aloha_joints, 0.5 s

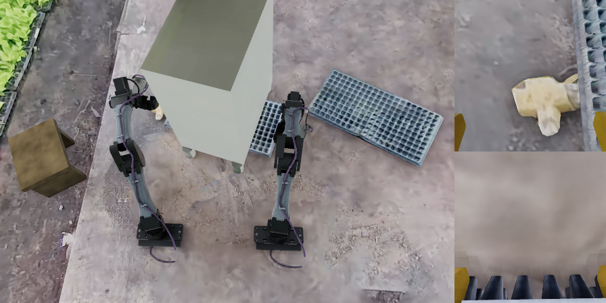R joints -7 137 113 -63 -13 101, 472 -270 24, 7 22 -97, -95 31 0, 93. L joints 15 138 132 -51 19 27, 586 353 145, 59 -18 -79, -30 -95 0, 93. Camera -247 -204 1463, 39 12 -91, 5 -99 -11
[0.262, 2.404, 2.301, -0.882, 0.340, 0.464, 1.00, -0.121, 2.395, 1.967, -1.106, -0.224, 1.764, 1.00]

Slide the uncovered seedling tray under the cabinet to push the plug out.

[0.265, 2.413, 2.311, -0.891, 0.345, 0.468, 1.00, -0.117, 2.391, 1.970, -1.116, -0.238, 1.759, 1.00]
